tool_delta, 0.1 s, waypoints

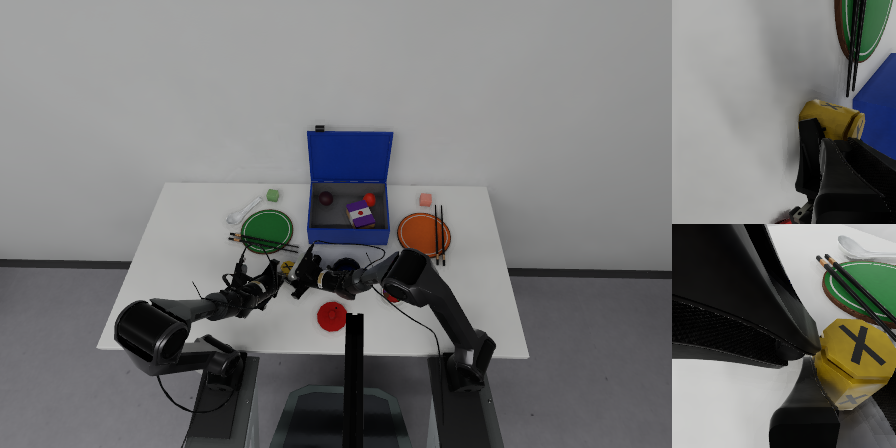R -149 967 468, -80 46 39, 44 -1 90, 43. L -169 925 430, 30 72 62, 31 -69 65, 15. Camera 988, -1 83 55, 100 1 0

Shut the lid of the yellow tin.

R500497500501501501485 L499492507495501500485
